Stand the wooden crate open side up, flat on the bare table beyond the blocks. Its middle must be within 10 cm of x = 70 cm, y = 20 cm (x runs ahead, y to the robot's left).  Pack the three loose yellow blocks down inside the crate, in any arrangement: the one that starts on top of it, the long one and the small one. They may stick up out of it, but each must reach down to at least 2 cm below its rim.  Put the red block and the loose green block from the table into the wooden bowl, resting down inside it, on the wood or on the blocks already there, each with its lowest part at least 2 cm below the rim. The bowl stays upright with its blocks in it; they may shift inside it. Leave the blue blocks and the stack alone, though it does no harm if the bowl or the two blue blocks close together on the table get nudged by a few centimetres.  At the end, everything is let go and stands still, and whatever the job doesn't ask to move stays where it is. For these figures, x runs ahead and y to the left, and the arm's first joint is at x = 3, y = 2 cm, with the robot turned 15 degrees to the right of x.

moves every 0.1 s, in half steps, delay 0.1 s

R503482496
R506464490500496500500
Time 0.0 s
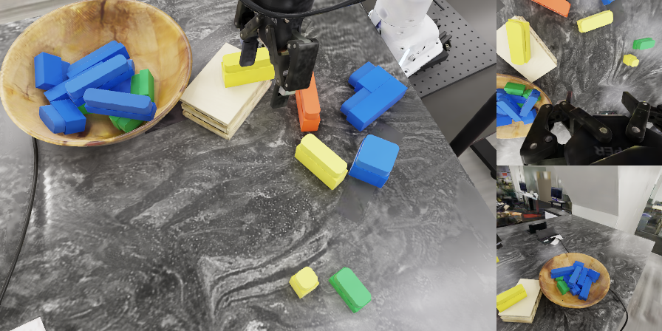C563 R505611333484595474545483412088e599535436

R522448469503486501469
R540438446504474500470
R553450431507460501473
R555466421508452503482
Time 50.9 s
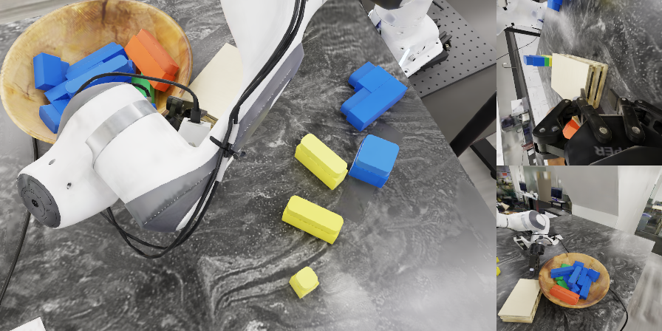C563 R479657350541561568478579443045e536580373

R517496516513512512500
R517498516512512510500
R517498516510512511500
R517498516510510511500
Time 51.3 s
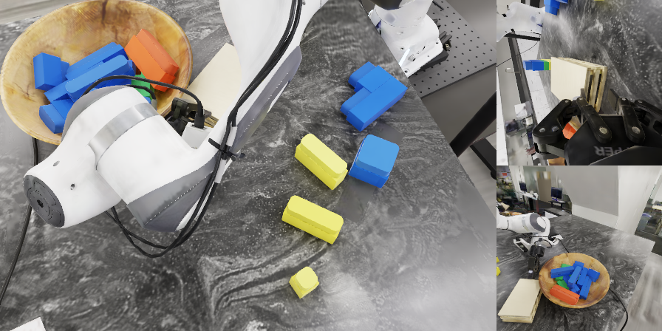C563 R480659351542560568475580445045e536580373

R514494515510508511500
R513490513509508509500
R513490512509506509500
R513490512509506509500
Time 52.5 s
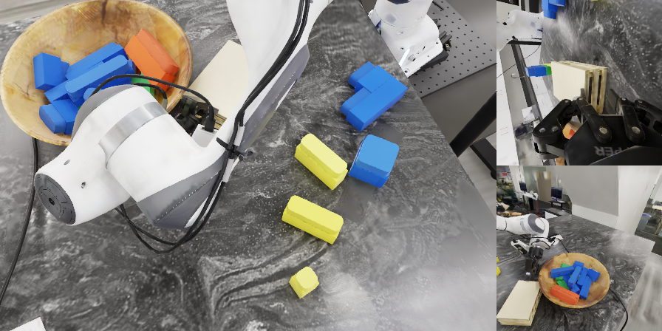C563 R483659353543558569469581450045e539578373

R495498498
R496500497
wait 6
R504494507
R509490518
R516482528
R521476537
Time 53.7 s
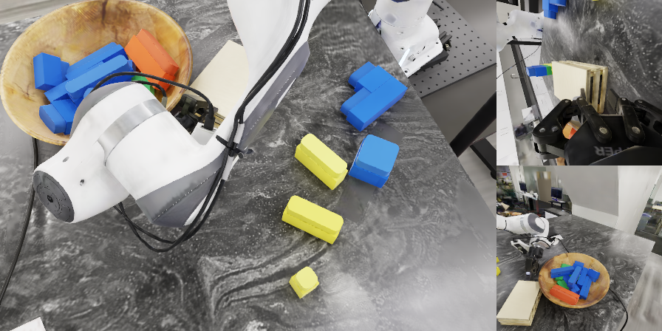C563 R483658353543559569469581450045e539576374

R528472542500494500500
R531470545500492500500
R538470544500486500500
R542470544500480500500
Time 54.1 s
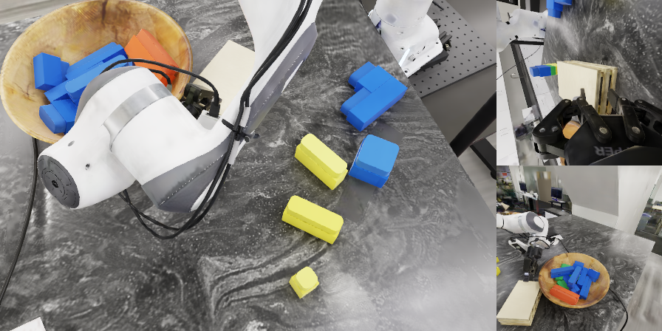C563 R485655357542559569469581450045e541571376

R539468538511480495489
R535464534521482487489
R529462530530484483484
R524460530538488479491
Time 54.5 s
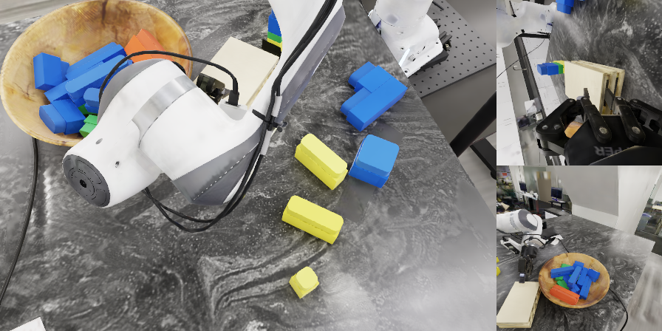C563 R490651360537556574474583451033e546566377

R519462529545490478484
R513464525547492477491
R504476518536494482494
R502484513523496488500
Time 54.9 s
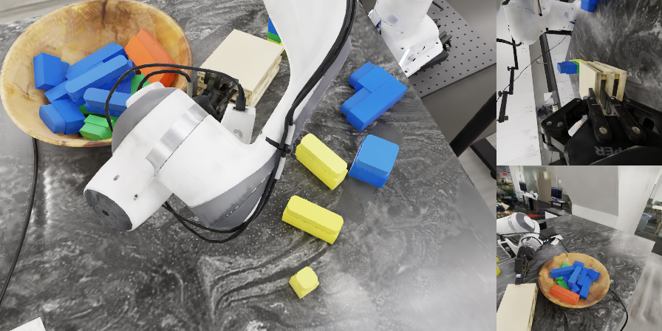C563 R493646364538538585484593466016e546570373

R498488510513498494500
R501484511508500494500
R500484509506500495493
R500486509506500495493
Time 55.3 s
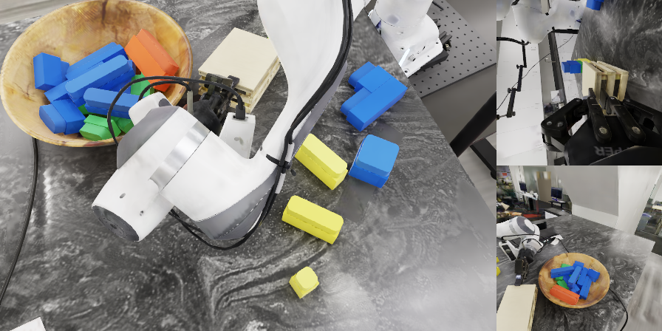C563 R494647365538532587486595471015e545573371

R499488507506500495485
R499488507506500495488
R499488507506500495488
R499488507506500495488
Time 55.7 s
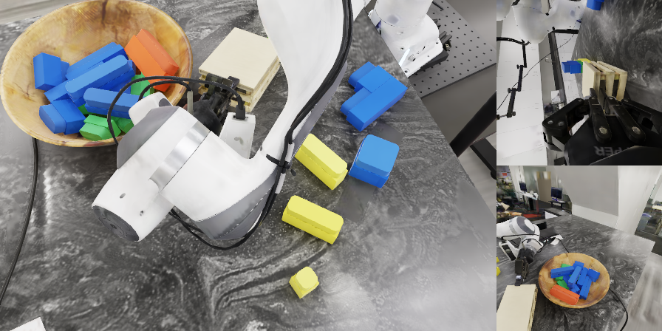C563 R494647365538532587486595471012e545573371

R499488507506500495490
R497488508505500497490
R497490504
R496494502
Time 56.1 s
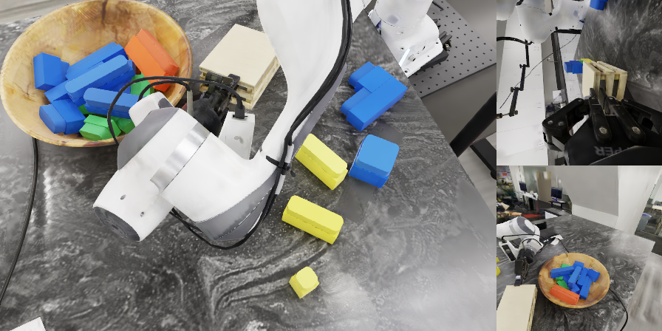C563 R494646366539530587488596473012e545574371

R497496499
R497480499498500501490
R498462496
R496440488483494502490
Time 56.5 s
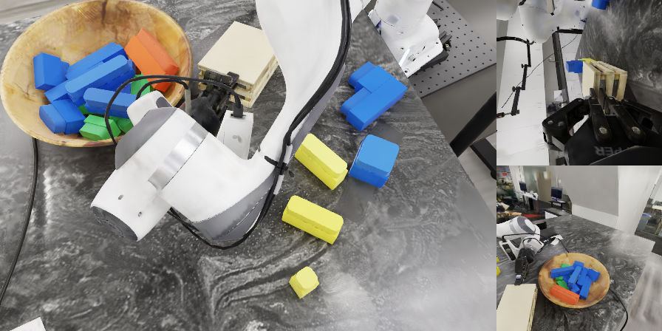C563 R494644366539529588488596474012e545573371

R496426479470490502490
R498424474455486504490
R499430471447484506490
R504456480458488505490
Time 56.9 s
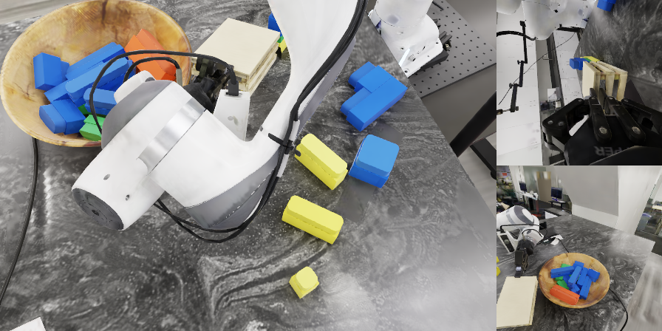C563 R491635363536539585489592463012e547568374

R513484491470492504490
R520508499483496502490
R518524500489498501490
R518526500493498499490
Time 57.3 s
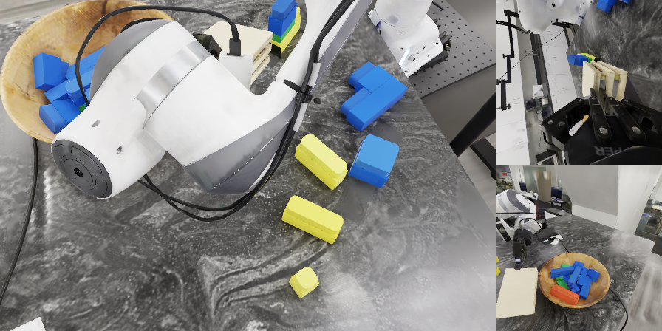C563 R490628362532549581489587451012e550561379

R517522498493498499490
R517514498494500501490
R514506502
R511500504
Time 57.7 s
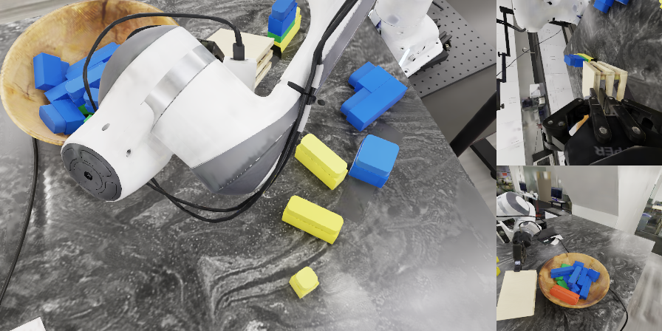C563 R491631361531551580491586449012e550560380

R506500504
hold
hold
R499504498
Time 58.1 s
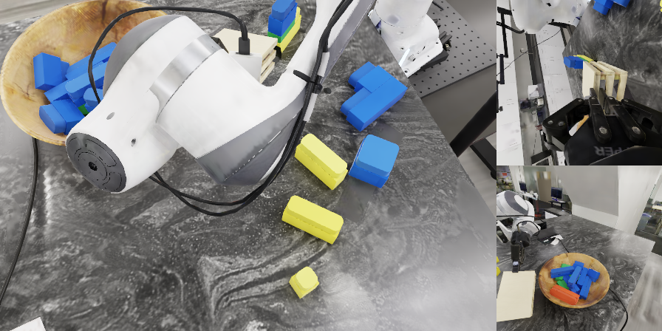C563 R492631362531552579489585448012e551558381

R496502497
R496502497
R496500497
R496500497
R496500497
R496500497
R495484489494498501490
R494466483487496500490
R493456472471494501490
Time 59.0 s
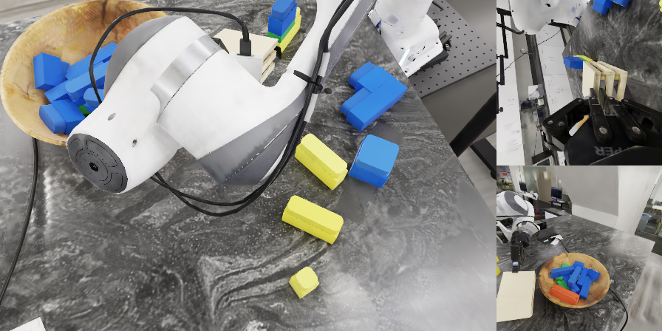C563 R492631362531553579489585448012e551557382

R495450467458492501490
R497452468448490499490
R499456471443488497490
R503468479443488497490
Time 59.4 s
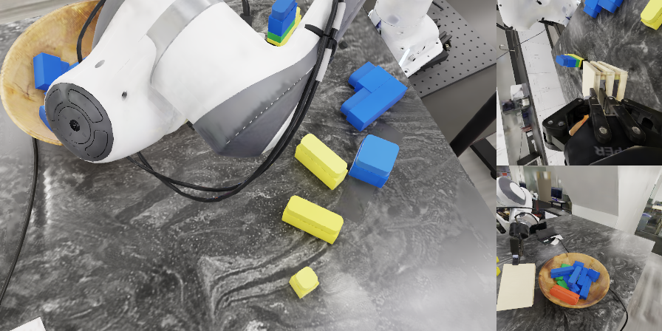C563 R491625355527567569488574433012e553553386

R504478482443488497490
R506486481443490497490
R508490480443490497490
R509494478443492497490
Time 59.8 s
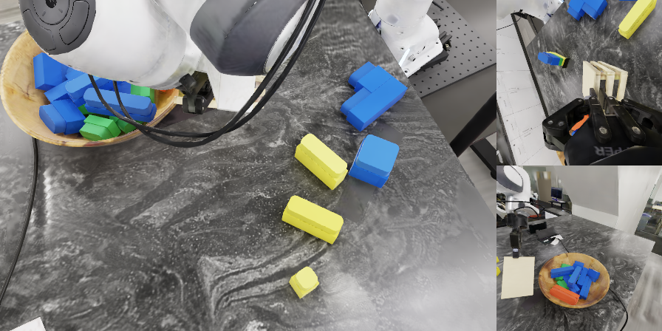C563 R489621349525584548489552415012e557546396

R511496477443492497490
R512500474441492498490
R511502472442492500490
R511504472442494500490
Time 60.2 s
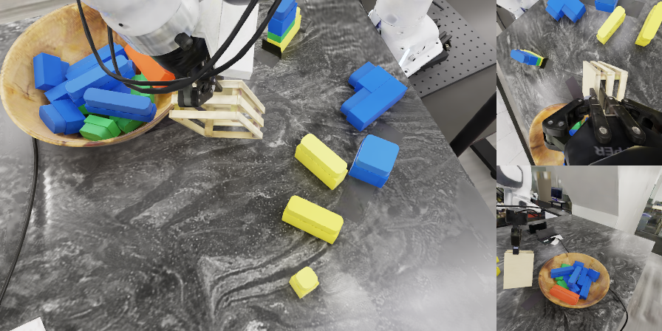C563 R489621343524594523490526404012e561540405

R511506472443496502490
R511510472443498502490
R511514472444498504490
R509518473444500504490
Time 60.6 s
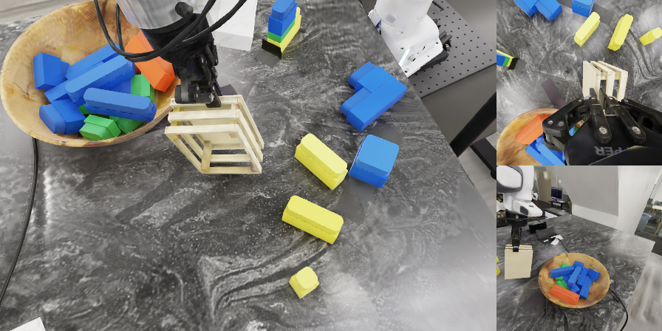C563 R489622335523597492489495401012e566537415

R507520474443500506490
R507522474443502506490
R508522476444504508490
R506524477445506510490
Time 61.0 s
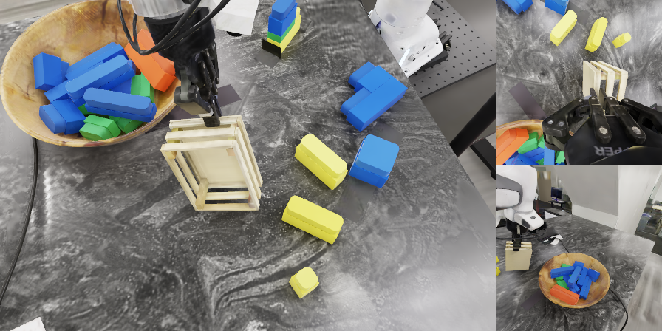C563 R488624329521592468486470405012e569535420

R506524477445508512490
R506526477446508513490
R506528477447510515490
R506530477448510517490
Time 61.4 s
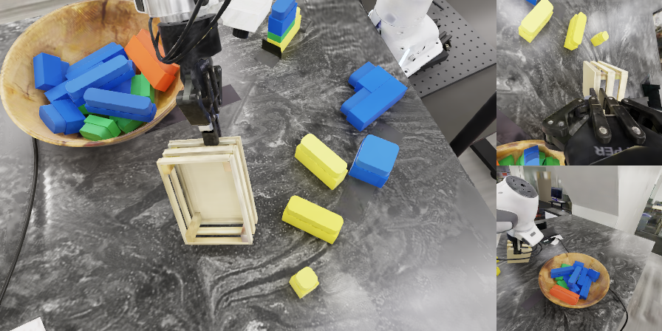C563 R488628323515580442482445419011e571534423

R506532477450512521490
R504534478453514521490
R503536479454514525490
R498540479456516529490
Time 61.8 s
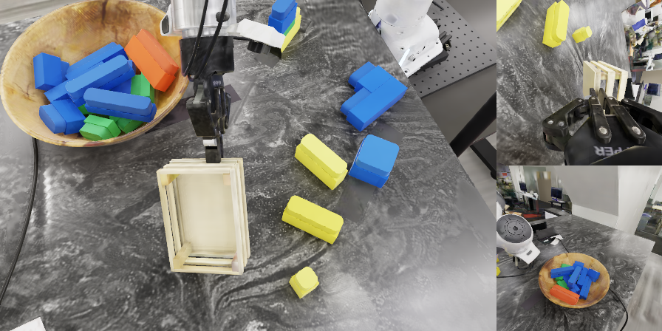C563 R489633317505562422480424438011e571534423

R492544479459516529490
R489554479461518533490
R490556476462516535490
R490558480472510529490
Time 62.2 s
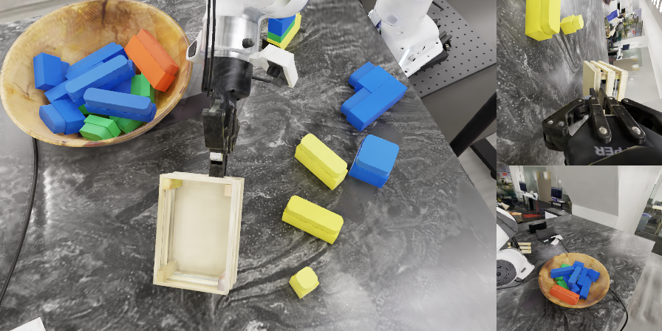C563 R489640314490542410483410460011e569535419

R489556487483506524490
R487546493491502518490
R490532494494500514490
R491522496493500513490
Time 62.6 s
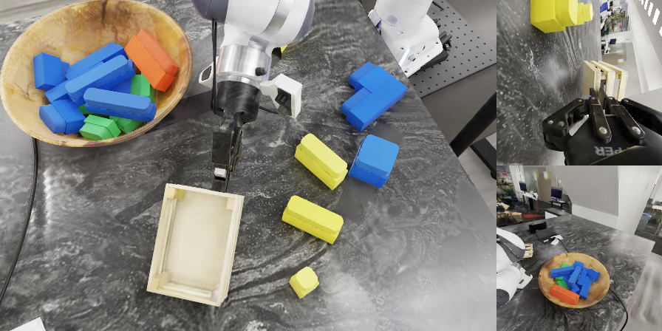C563 R489649312483533407488406468011e565538412

R491516496495500512490
R491514496495500512490
R492514497495500512490
R492514497495500512490
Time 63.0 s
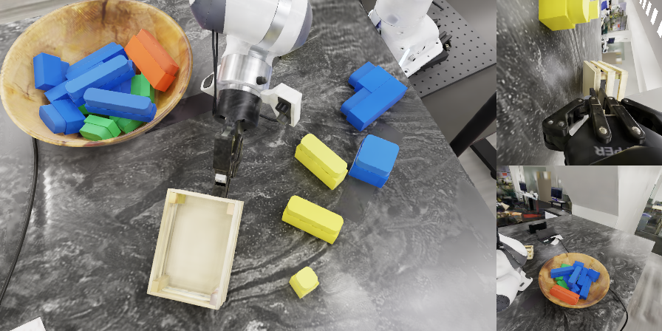C563 R489653311481531407489405470011e563539408

R493516499496500511490
R494512501498498510490
R493508504500498509490
R493506504499498507490
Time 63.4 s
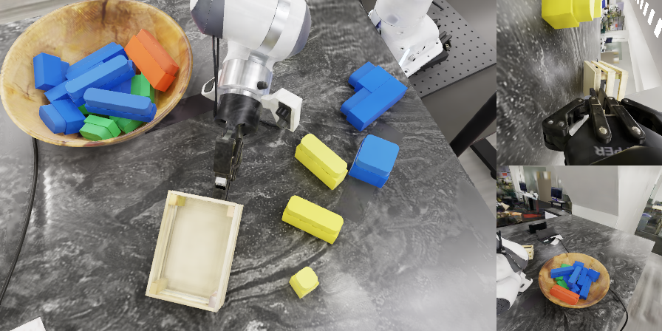C563 R489654310481530406491405472011e562540406

R493506504499498507490
R493506504499498507490
R495504503499498507490
R495504503501500506490
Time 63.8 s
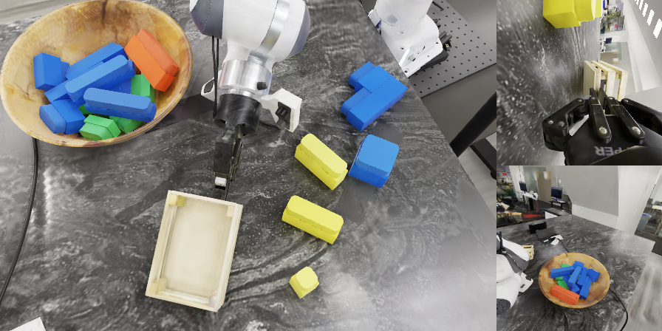C563 R488654311481529406492404472011e561540406

R496502502
hold
hold
hold
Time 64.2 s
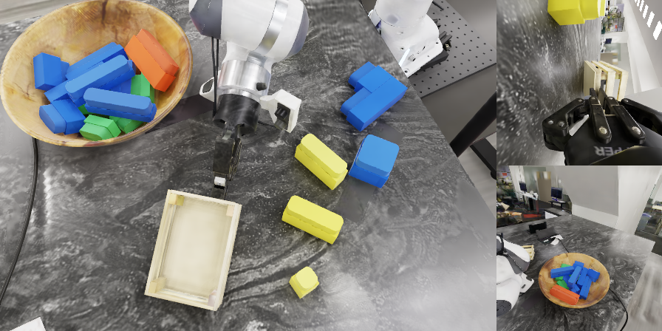C563 R488655311480529406494404472011e561540406

hold
hold
hold
R501496497500500500514
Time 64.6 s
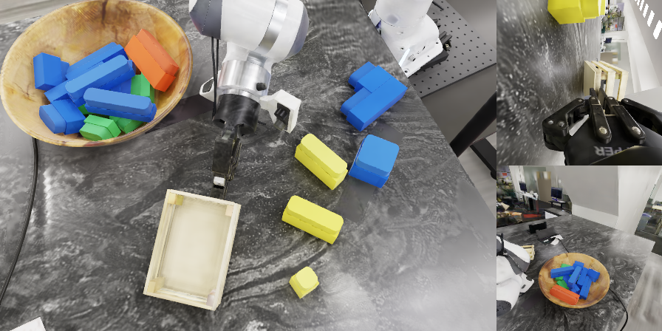C563 R488655311480529406494404472011e561540405

R501494497500500500509
R501494502500500500509
R501494506
R501494511
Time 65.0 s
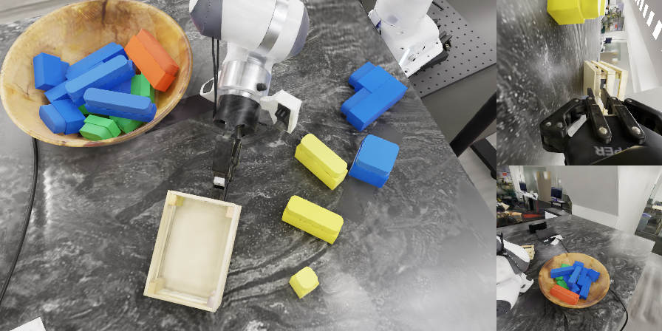C563 R488655311480529406494404472020e561540405

R504494513
R507492519
R512490523
R515482535
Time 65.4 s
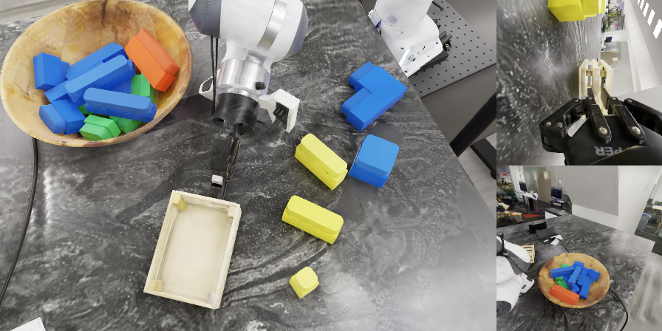C563 R487655312479529407494404472020e561540406

R520474544
R523460551
R525448555
R533432562504494491500
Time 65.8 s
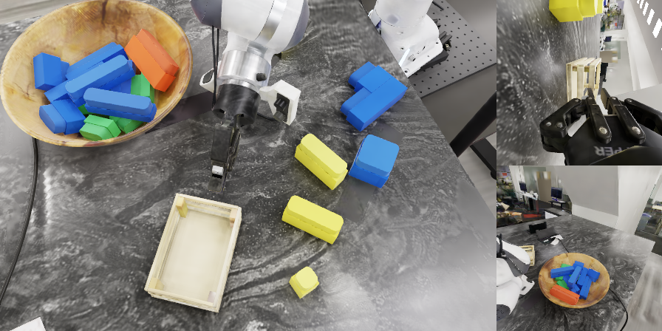C563 R487653316479528406494404472020e563539410

R541422569508492480500
R548426565515490468537
R552432559520488459537
R557446552524490454534
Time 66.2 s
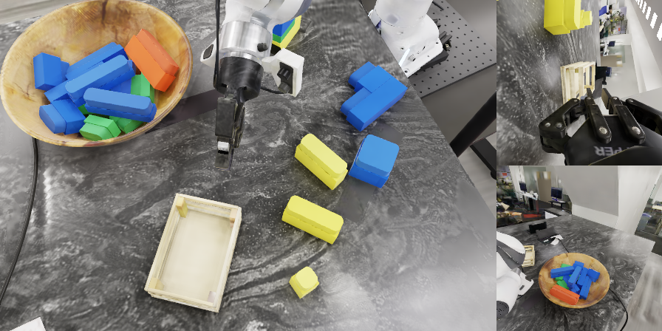C563 R492643323488536407486407466033e569535423

R559458547529490454525
R563470542536492455515
R566476539539494458506
R568480533546498462500
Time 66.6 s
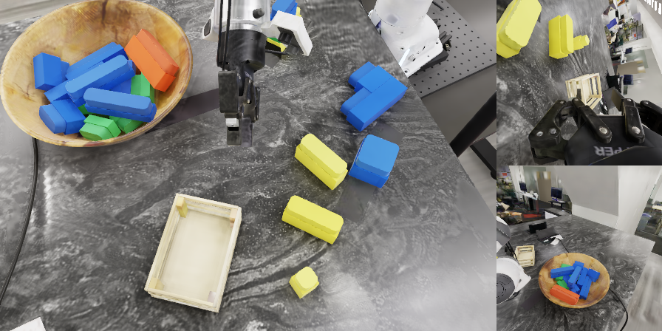C563 R499638327502548412471416453057e575534433

R568484533548502467500
R566488534550506471500
R563492533552510474500
R562496534555514479500
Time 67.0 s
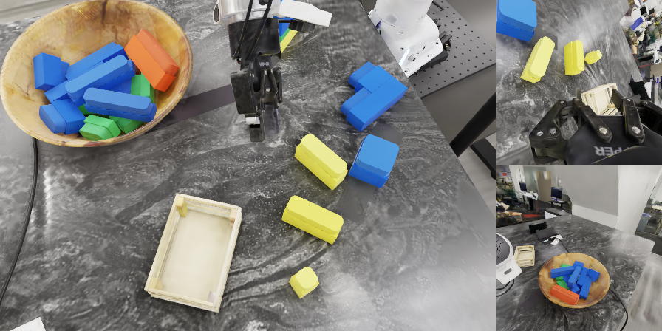C563 R508636330514566426460435435057e581534439

R561500532555516481500
R562504530555520484500
R560508530555522484500
R555512529555526486500
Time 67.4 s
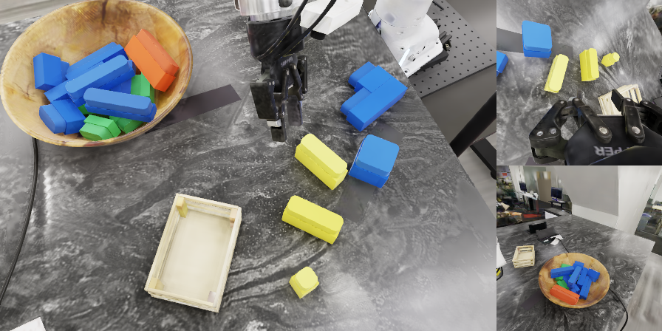C563 R517635331517581444451457424057e587534440

R549514527556528488500
R543514523555532490500
R538516521555532493500
R522512518540526496500
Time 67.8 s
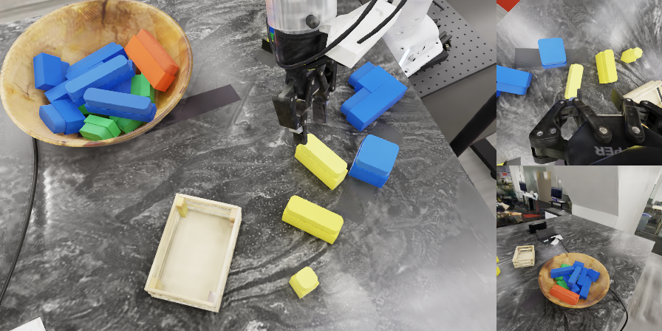C563 R526637333516592464440480422057e592534439

R513518516532522497500
R505524515526518498500
R503528514523516497500
R502526513521514498500
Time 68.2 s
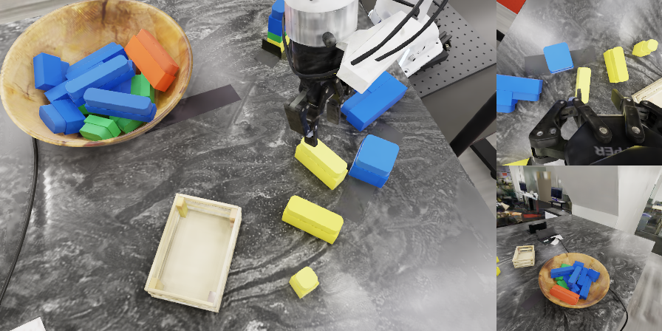C563 R530639334515595474434490426057e593534437

R501524511520512499500
R501522511520512499500
R501520511520512499500
R501518511517510498500
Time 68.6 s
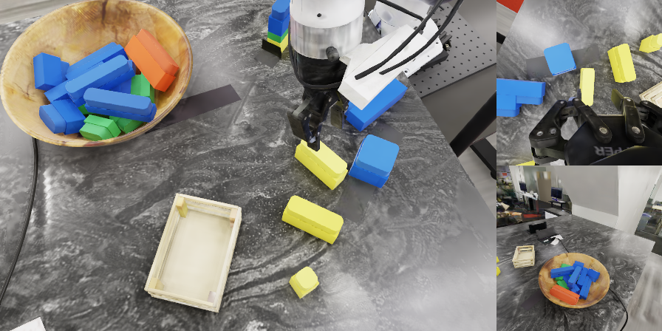C563 R532642334515597479430495429057e592534435

R496514511515508499500
R493508513513506500500
R490506512512506501500
R490504512509506500500
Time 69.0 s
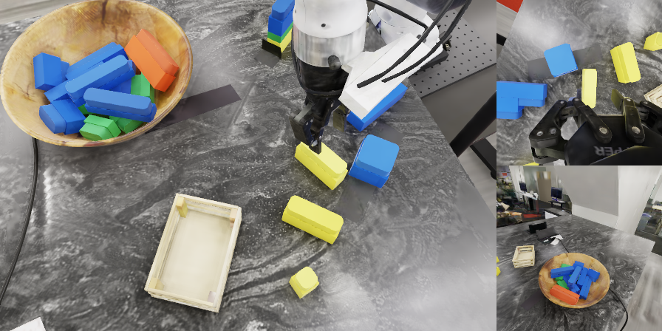C563 R533643333515597481429497430057e591534433

R492504511509504500500
R493504513509504500500
R494502510509504500500
R496502504507502501500
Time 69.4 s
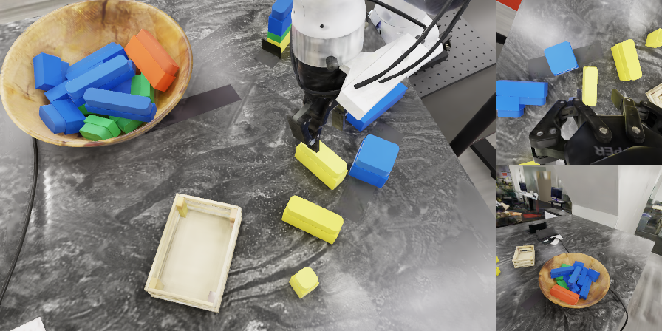C563 R532644335515597483428499430057e591534433

hold
hold
hold
hold
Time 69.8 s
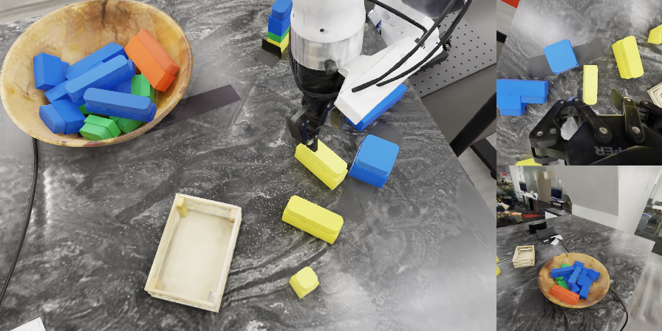C563 R532644335514598486428500431057e591533431

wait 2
R502528495498498501500
R503558487
R503558487
R503568487
R503570487
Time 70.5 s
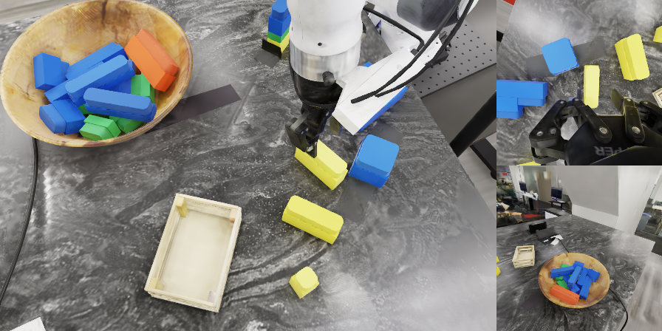C563 R532649334515598487428502431057e589533429

R504562489
R506554490494500501500
R506540490494498501500
R506530490492498502500
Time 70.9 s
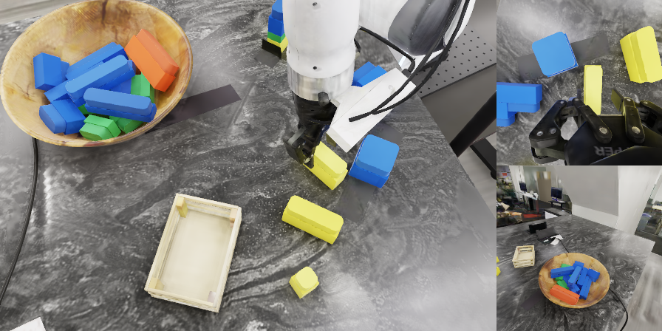C563 R532658334515598488428503431057e584533425

R508518494492498502500
R512512496492498502500
R510508497492498502460
R509506496492498502460
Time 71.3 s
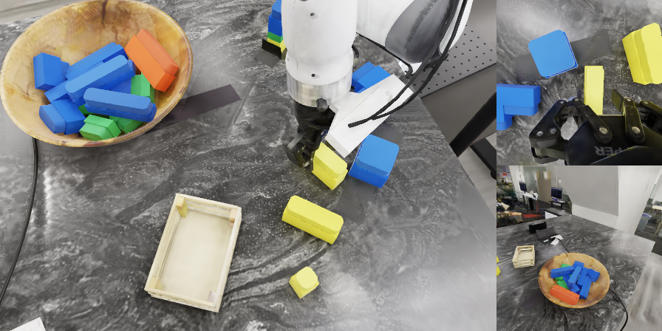C563 R532659334516598489427503431055e583533423

R507504496490498503460
R507504496490498503460
R507504496493498504466
R506504499495498503473
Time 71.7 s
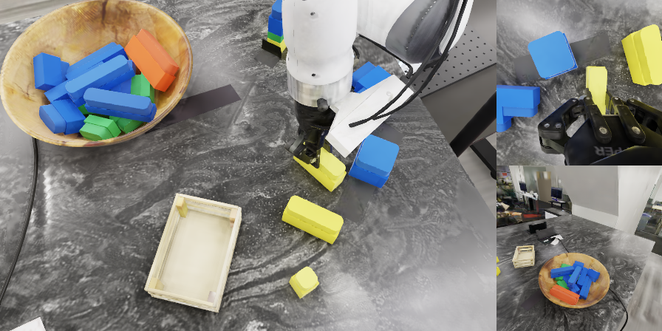C563 R533660333515598487427502431026e583533424

R505504502496498502473
R504504503498498501473
R504504503
R502504504
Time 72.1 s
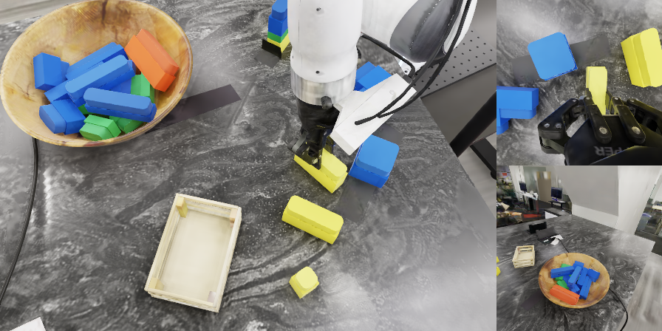C563 R533660333514598485428500431026e584533424

R502504504
R502504504
R502484504
R502464504
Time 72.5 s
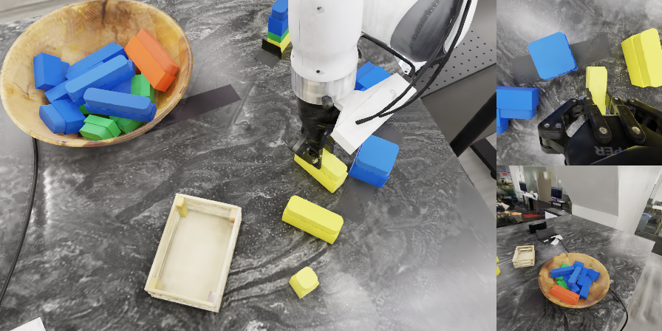C563 R533660333514598485428499430026e585533425

R487430493501506497490
R472398480499512498490
R441376458499528498490
R419368440500542500490
R409386438504546498490
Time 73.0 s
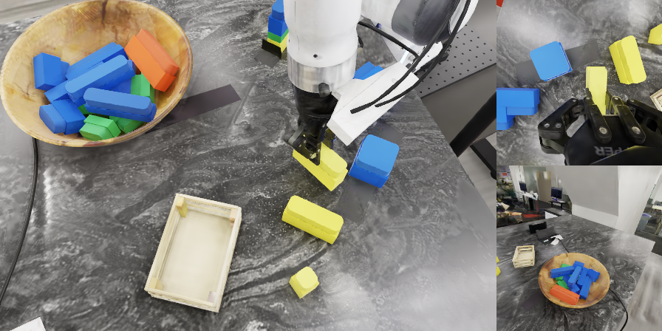C563 R530649329514597482424498435026e586533427

R407408444505546497490
R408428445507544496490
R407444444509544496490
R405452440509544496490
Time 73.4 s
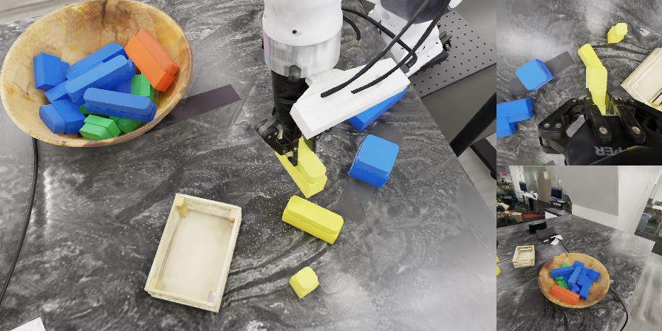C563 R518636320509597477411498454026e583533424

R407454439507542496490
R404458438508542498490
R403462436508544498490
R404464438508544498490
